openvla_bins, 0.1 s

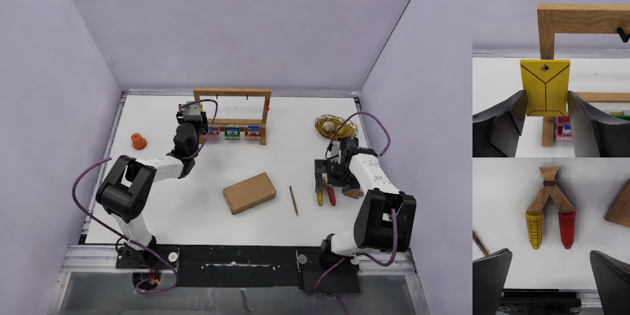R 347 114 977, 0 34 94, 100 4 -2, 90. L -152 -159 997, 1 -85 52, 100 1 0, 49. Camera 974, 1 -50 -87

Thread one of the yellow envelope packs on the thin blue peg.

128 128 128 128 128 128 255 128 128 129 128 128 128 104
